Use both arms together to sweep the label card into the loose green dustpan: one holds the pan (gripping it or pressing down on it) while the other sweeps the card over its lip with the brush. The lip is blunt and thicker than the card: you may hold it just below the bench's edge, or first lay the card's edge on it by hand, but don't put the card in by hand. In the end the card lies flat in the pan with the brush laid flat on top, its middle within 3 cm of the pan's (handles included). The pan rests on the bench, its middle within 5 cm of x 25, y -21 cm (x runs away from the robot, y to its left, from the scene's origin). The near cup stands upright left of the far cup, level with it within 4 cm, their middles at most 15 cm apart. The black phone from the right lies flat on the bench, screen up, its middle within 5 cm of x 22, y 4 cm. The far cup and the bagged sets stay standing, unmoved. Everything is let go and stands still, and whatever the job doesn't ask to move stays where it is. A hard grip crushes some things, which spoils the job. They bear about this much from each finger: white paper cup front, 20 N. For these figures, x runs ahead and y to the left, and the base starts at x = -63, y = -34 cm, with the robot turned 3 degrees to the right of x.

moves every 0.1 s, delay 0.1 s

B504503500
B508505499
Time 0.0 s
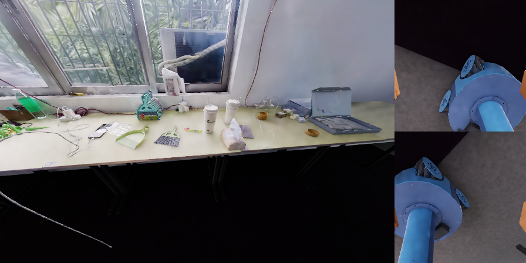C536 R626573244500597477579486440068 L381572244503600508585493552068

B512508499
B515510498
B516511498
B516511498
B516511498
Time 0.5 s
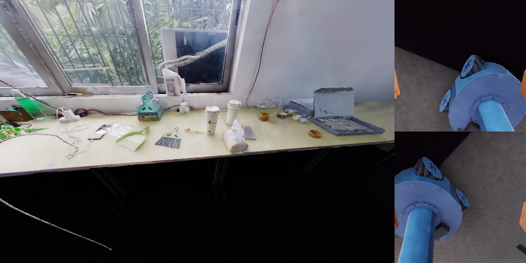C536 R626573244500597477579486440068 L381572244503600508585493552068

B516511498
B516511498
B516511497
B516511497
B516511497
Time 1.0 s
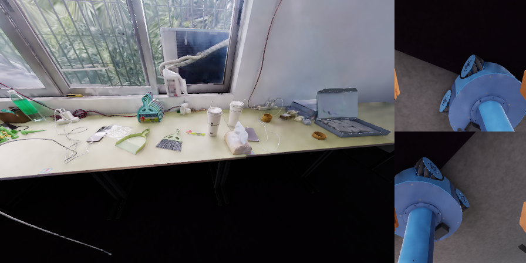C536 R626573244500597477579486440068 L381572244503600509585493552068

B515511497
B515511498
B515510498
B516510498
B516510497
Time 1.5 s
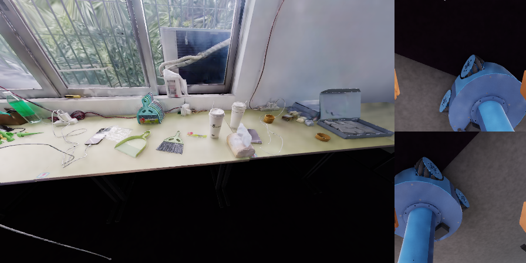C536 R626573244500597478579486440068 L381572244503600509585493552068

B516511497
B516511497
B516511497
B516511498
B516511498
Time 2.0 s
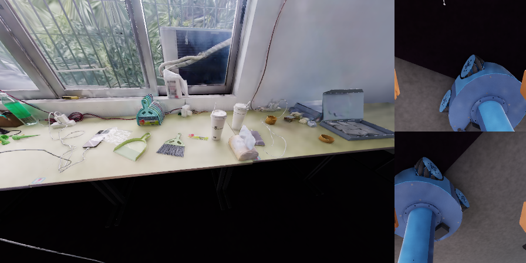C536 R626573244500597478579486440068 L381572244503600509585493552068

B515511498
B515511497
B515511497
B516511497
B516511497
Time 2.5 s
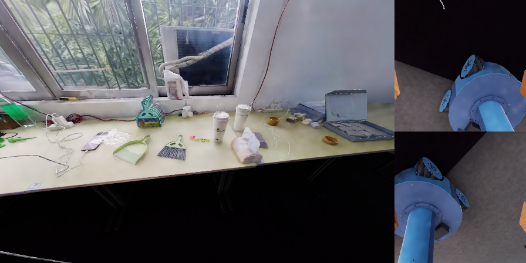C536 R626573244500597478579486440068 L381572244503600509585493552068

B516511497
B516511497
B516511498
B516511498
B516511498
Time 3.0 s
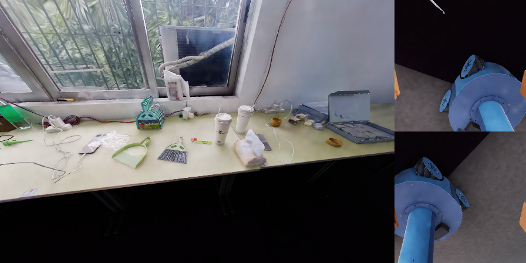C536 R626573244500597478579486440068 L381572244503600509585493552068

B516511497
B516511497
B515510497
B515510497
B515510497
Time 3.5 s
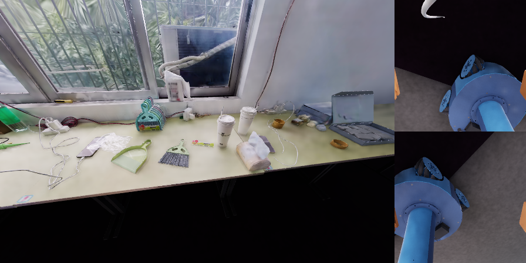C536 R626573244500597478579486440068 L381572244503600509585493552068

B516511498
B516511498
B516511497
B516511497
B516511497
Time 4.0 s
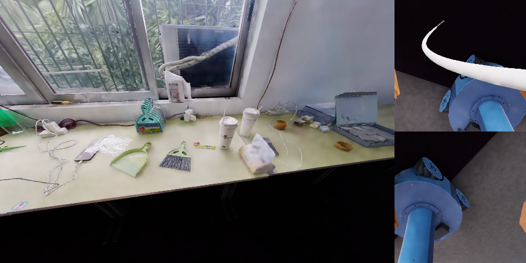C536 R626573244500597478579486440068 L381572244503600509585493552068

B516511498
B516511498
B516511497
B515511497
B515511497
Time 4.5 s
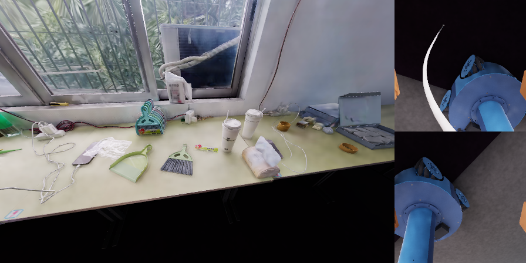C536 R626573244500597478579486440068 L381572244503600509585493552068

B515511497
B516511498
B516511498
B516511498
B516511497
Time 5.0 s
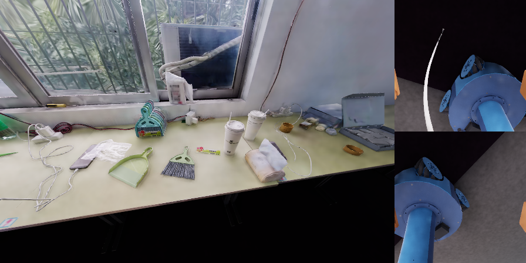C536 R626573244500597478579486440068 L381572244503600509585493552068

B516511497
B516511497
B516511497
B516511497
B515511498
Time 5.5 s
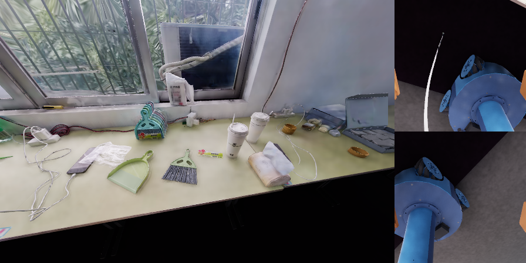C536 R626573244500597478579486440068 L381572244503600509585493552068

B515511498
B515511498
B516510497
B516510497
B516511497
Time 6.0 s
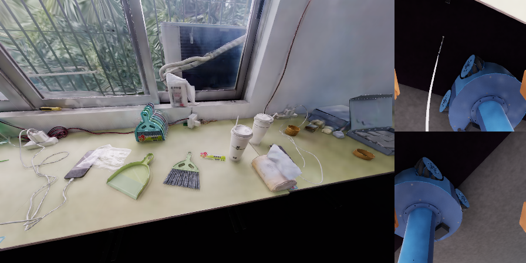C536 R626573244500597478579486440068 L381572244503600509585493552068

B516511497
B516511497
B516511498
B516511498
B511508498
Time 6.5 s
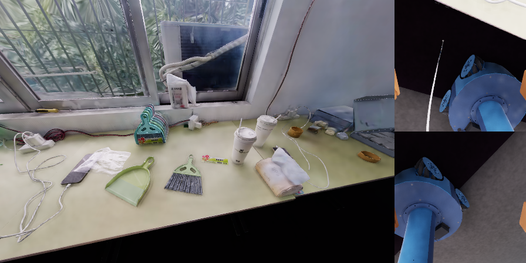C536 R626573244500597478579486440068 L381572244503600509585493552068

B507505498
hold
hold
hold
hold
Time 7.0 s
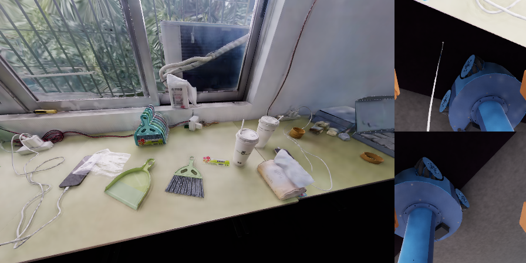C536 R626573245499598478577487437068 L381572244503600509585493552068

hold
R500501509501511500500
R499502517502522500500
R499503526502532500500
R499503532503539500500
R498504534503541500500
R498504534503541500500
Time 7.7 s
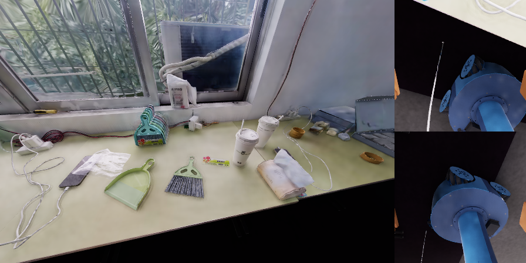C536 R625574260487598488521491403068 L381572244503600509585493552068

R499504534503542500500
R499503533504541500500
R499503534504541500500
R500504534503541500500
R500504534503541500500
